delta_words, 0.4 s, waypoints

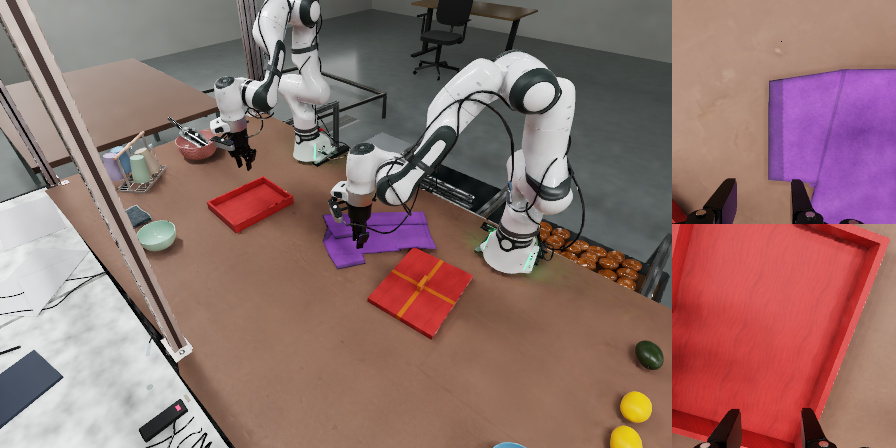R -374 796 1314, 1 100 8, -89 -2 45, 41. L 73 856 925, 0 100 0, -27 0 96, 37. Camera 972, 0 64 76, 100 0 0

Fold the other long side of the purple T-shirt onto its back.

R left 54 up 5 away 38 tipnear 4 cw 20 tipleft 1 close 1 L right 0 close 1
